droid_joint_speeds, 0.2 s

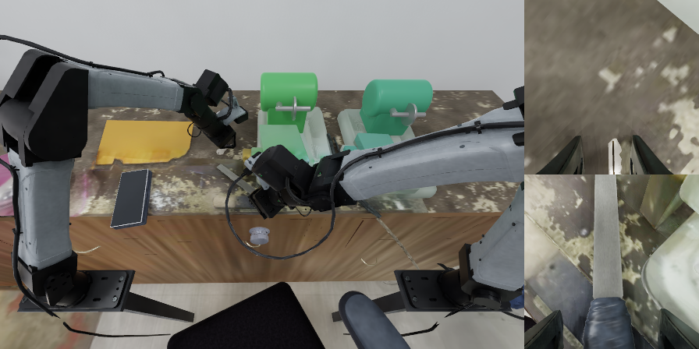R joints 67 109 63 -8 13 17, 215 8 37, 43 44 -79, 72 -70 0, 61. L joints -32 127 92 -31 7 16, 423 109 14, 28 -32 -90, -76 -64 0, 31. Camera -80 6 535, 58 0 -81, 0 -100 0

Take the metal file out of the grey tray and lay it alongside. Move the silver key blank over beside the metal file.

[0.00, -0.01, -0.01, 0.01, 0.00, 0.00, 0.39, 0.00, 0.00, 0.00, -0.01, 0.01, 0.02, 0.69]
